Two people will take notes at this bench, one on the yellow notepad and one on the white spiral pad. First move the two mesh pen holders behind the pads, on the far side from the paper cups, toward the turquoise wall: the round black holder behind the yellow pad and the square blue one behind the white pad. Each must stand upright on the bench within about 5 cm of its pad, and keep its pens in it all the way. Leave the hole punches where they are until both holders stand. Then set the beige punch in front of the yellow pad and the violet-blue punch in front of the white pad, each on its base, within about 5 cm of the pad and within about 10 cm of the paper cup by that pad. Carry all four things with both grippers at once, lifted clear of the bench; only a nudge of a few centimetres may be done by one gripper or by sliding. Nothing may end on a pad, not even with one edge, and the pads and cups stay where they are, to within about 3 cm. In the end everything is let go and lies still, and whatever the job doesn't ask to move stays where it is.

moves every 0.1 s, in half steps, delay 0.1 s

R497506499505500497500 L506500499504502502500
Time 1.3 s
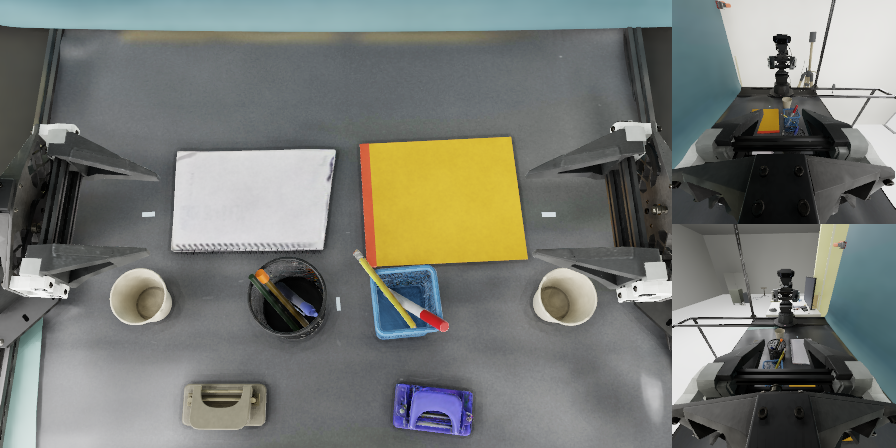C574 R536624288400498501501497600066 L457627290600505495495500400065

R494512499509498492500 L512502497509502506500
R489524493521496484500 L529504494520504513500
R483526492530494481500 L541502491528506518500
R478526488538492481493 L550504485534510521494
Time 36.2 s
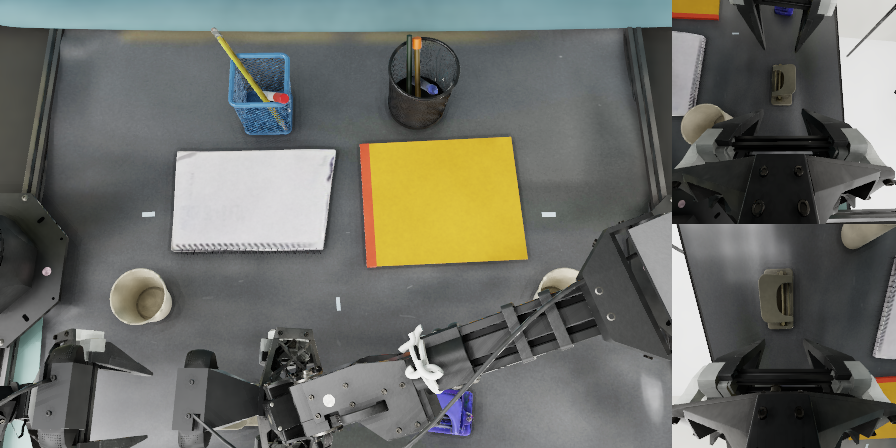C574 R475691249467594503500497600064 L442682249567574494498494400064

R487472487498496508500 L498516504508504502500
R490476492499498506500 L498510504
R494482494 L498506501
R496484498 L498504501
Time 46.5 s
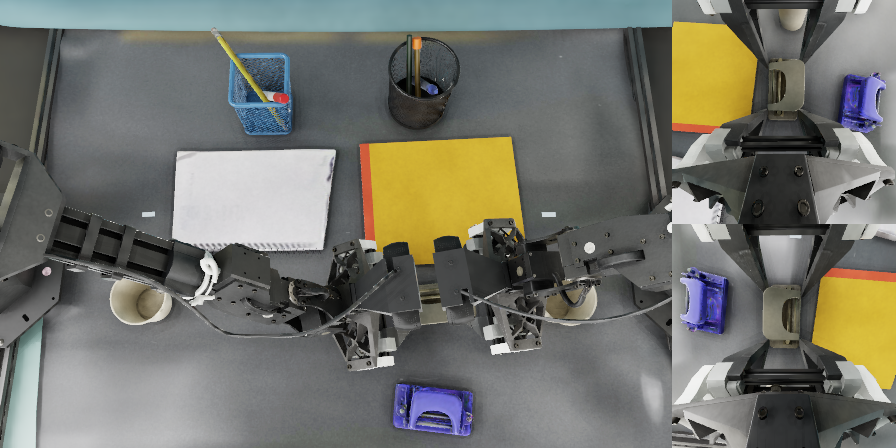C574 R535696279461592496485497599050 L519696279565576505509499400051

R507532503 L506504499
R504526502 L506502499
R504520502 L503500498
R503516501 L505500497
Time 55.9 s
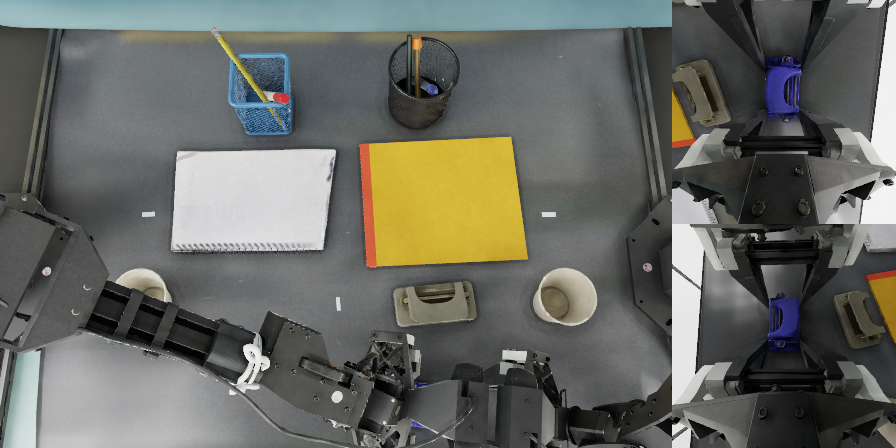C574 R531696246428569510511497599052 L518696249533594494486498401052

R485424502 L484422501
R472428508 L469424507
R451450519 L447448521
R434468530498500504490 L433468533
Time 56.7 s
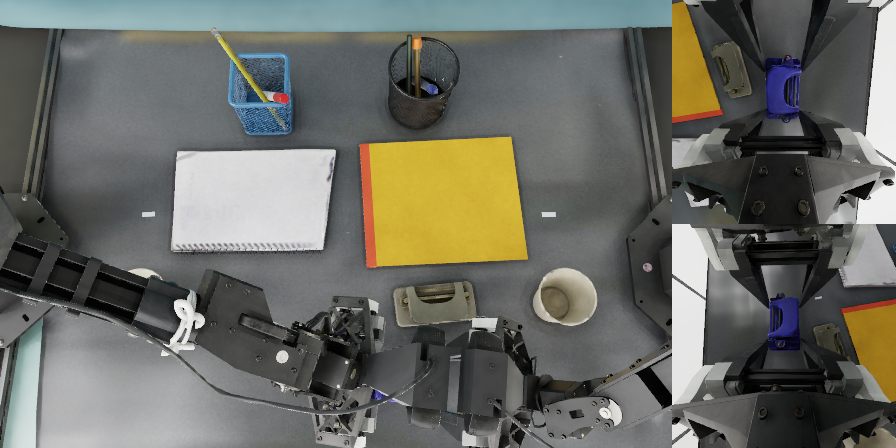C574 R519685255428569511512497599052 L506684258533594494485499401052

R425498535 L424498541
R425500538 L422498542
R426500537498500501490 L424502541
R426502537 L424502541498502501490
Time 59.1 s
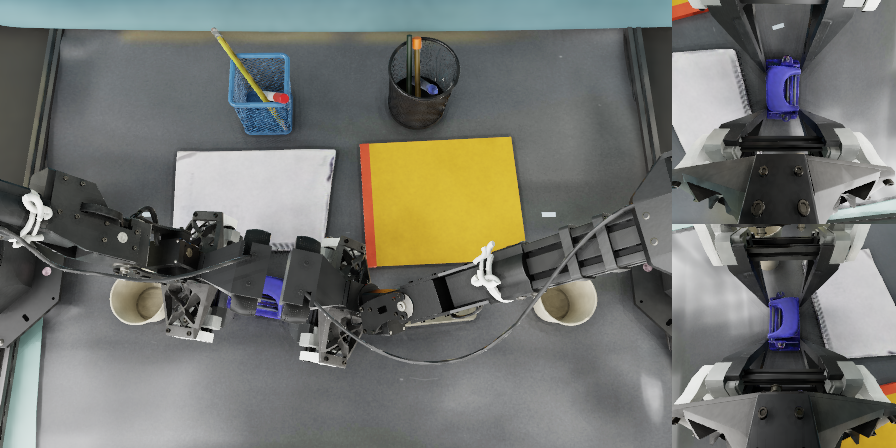C574 R477697281428568514516497599052 L464696284534594492481498402052

R496504498500500500514 L493514500499502503514
R498504497500500500512 L496512500501500502512
R497500495 L491514501
R497500492 L490512499
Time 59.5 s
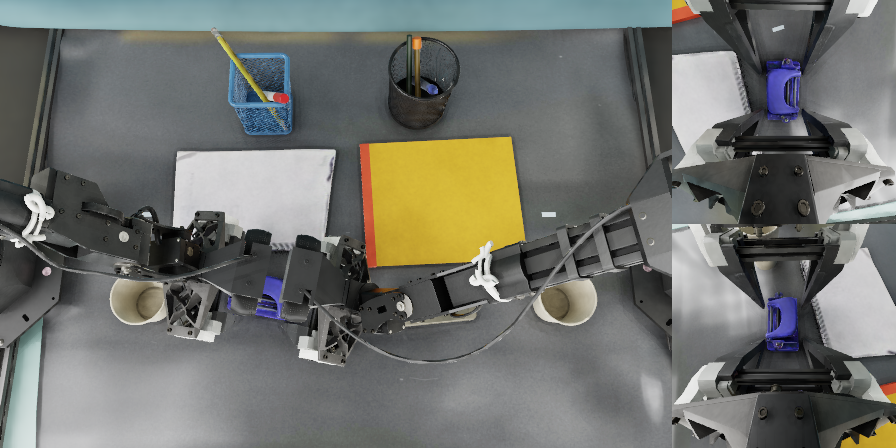C574 R477698281428568515517497599064 L465696284535593492481499402064

R496500493 L489510497
R497500495 L490506499
R499500494 L494504499
R496500493 L497502499
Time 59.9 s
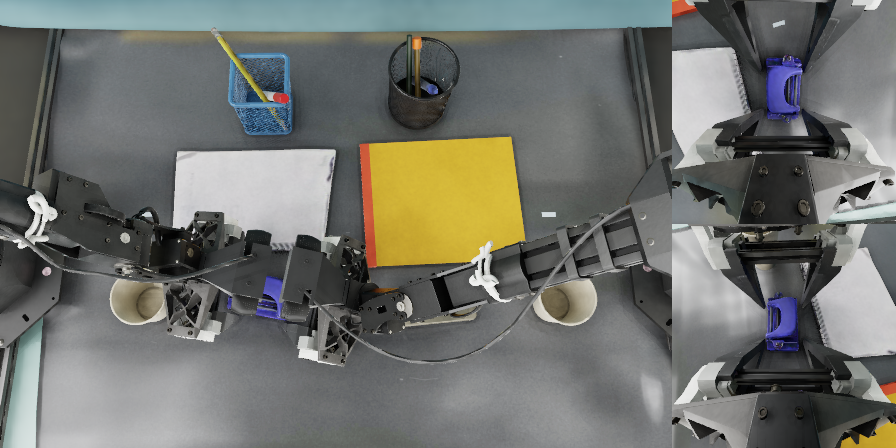C574 R477698281428568515517497598064 L464697284534594492481498402064

R499500494 L497502499
R499500494
R496500493
R499500494
R499500494
R496498493
R496500493
R497500492
R499500494
R496500493
R496500493
R497500495
R497498495
R497500492
R497500492
R497498495
R499500494
R497500495
R497500495
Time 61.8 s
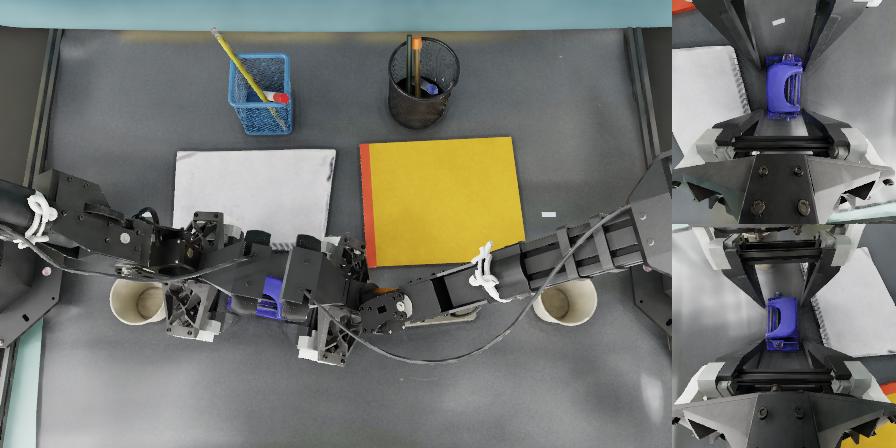C574 R477698281428568515517497598064 L464697284533594492481498402064

R497500495
R497500495
R497500495
R497500492
R497500492
R497500495
R497500495
R497498495
R497500495
R497500492
R497500495
R503494493 L496492500
R509486492 L493484500
R526470489 L487460501
R542450488 L485436502
R544424484 L486414504
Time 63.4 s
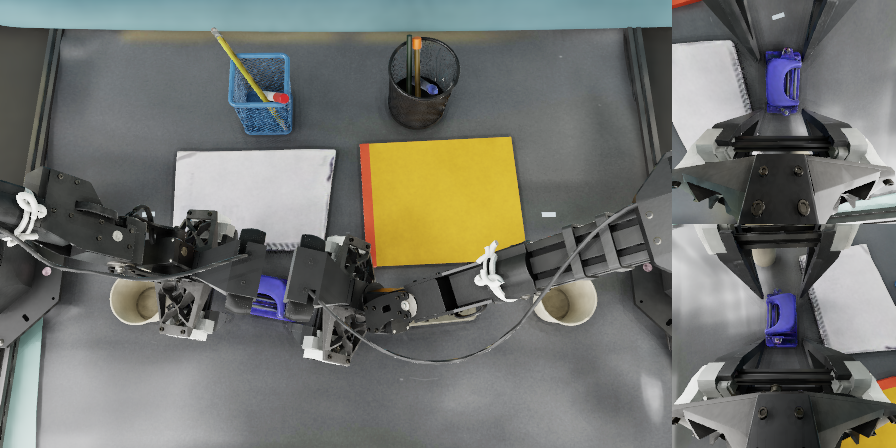C574 R480698281430569515517496598064 L462695285532595492481498402064

R537400484496498505500 L484404505
R531388485494500506500 L488396503
R526384489494502506500 L499388503
R518404487493502507500 L505406504
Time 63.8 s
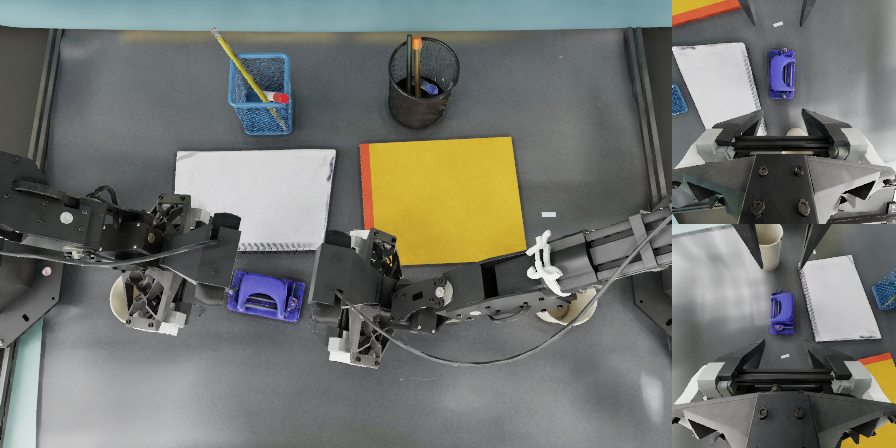C574 R487685280430570515515494599064 L457680285531595492481498402064

R513428487492504505500 L508426502499500494500
R507452489493502504500 L511454503
R501468490496500505500 L511472503
R496472490495498508500 L514480503
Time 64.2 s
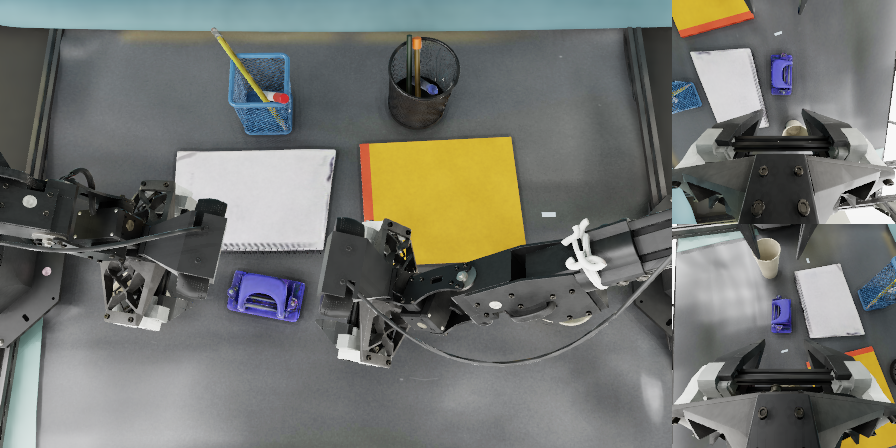C574 R490677280430570515517495598064 L456671285530595492480498402064

R495472489497498507500 L515482502500500493500
R495472489497498507500 L514482503500500493500
R496474490497498507500 L515482502499500494500
R495478492499498506500 L514484503
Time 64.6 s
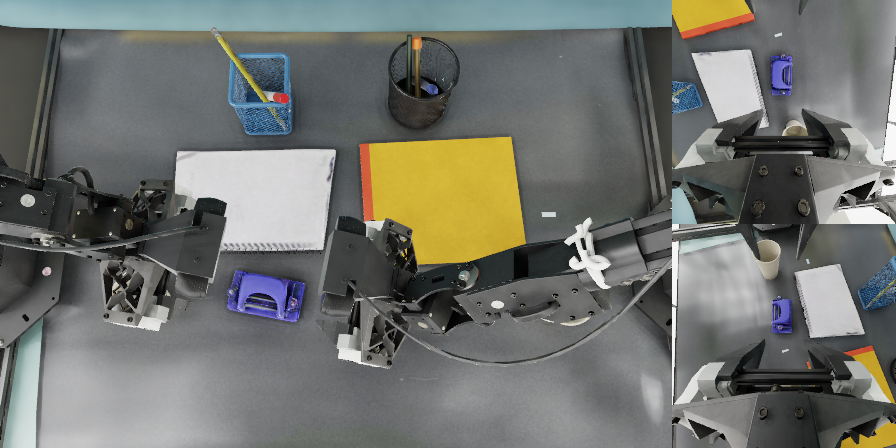C574 R490675280430570515517496598064 L456670285531595491480498402064

R496488493 L507492503
R498494497 L503496501
R497496499
R497496499
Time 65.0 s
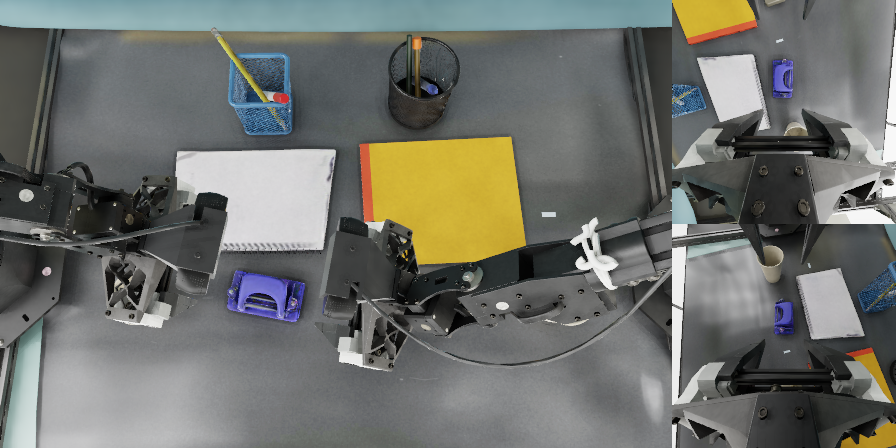C574 R490674279429569514516497599064 L458669285533594491480498402064

R497496499
R497496499
R497496499
hold
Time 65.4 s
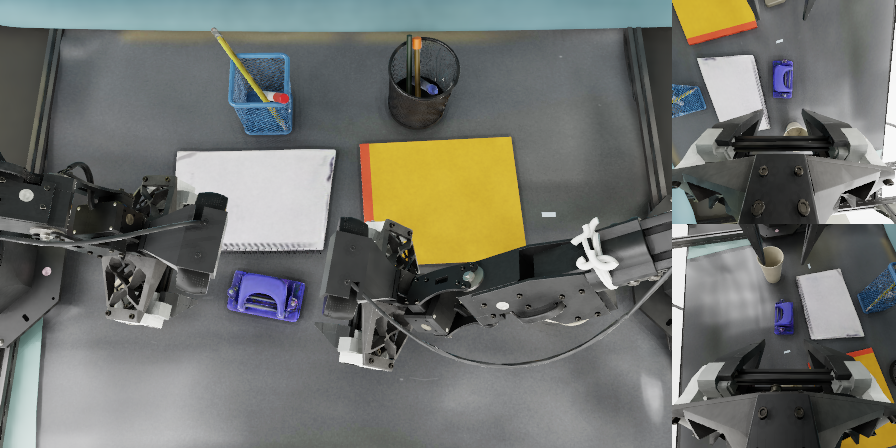C574 R490674279429569514516497599064 L458669285533594491480498402064

hold
hold
hold
hold
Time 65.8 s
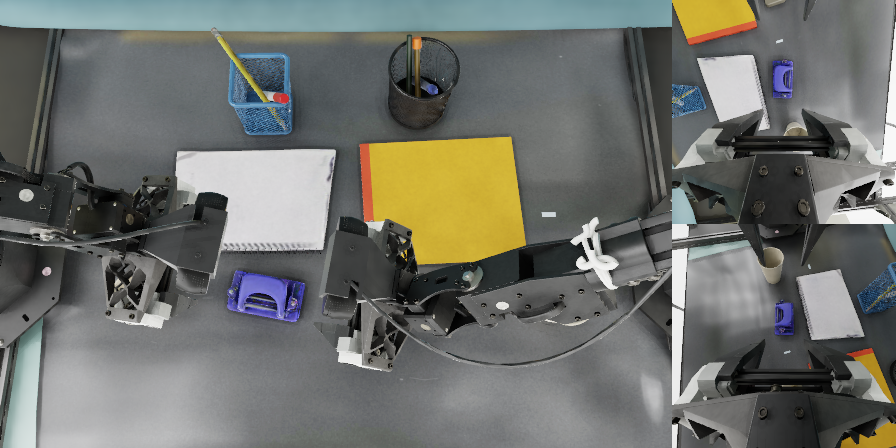C574 R489673279429569514516497599064 L458669285533594491480498402064

hold
hold
hold
hold
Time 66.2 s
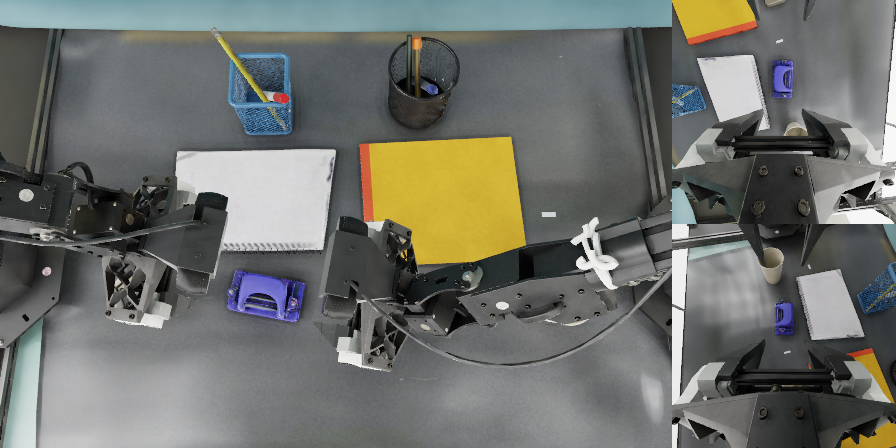C574 R489673279429569514516497599064 L458669285533594491480498402064

done
